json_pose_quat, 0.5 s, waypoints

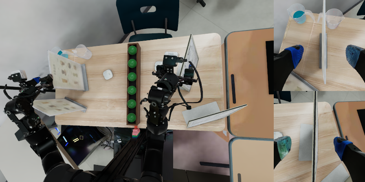R 430 -261 318, 65 -40 -65, -25 -92 31, 66. L 402 387 336, 71 16 -68, 18 -98 -4, 66. Camera 298 -203 850, 5 22 -97, 0 -97 -22
{"right": {"position": [0.430, -0.261, 0.318], "rotation": [0.196, 0.905, -0.055, 0.373], "gripper": 0.066}, "left": {"position": [0.402, 0.387, 0.336], "rotation": [0.053, -0.915, -0.075, -0.393], "gripper": 0.066}}

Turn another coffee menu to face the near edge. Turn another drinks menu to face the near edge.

{"right": {"position": [0.429, -0.279, 0.269], "rotation": [0.201, 0.907, -0.059, 0.367], "gripper": 0.056}, "left": {"position": [0.409, 0.390, 0.280], "rotation": [0.051, -0.914, -0.075, -0.395], "gripper": 0.056}}
